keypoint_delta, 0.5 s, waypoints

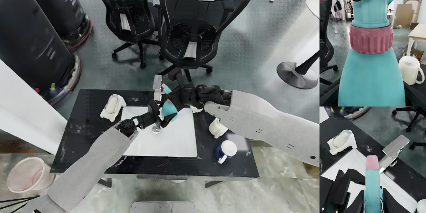R 55 512 379, -51 65 56, 73 0 68, 24. L 62 615 377, 86 5 51, 51 0 -86, 72. Base. Head 0 58. Camera 814, 2 85 53, 100 -2 0

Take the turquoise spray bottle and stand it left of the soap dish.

R500496498477500479523500521 L500500500479500535521500465 B500500500
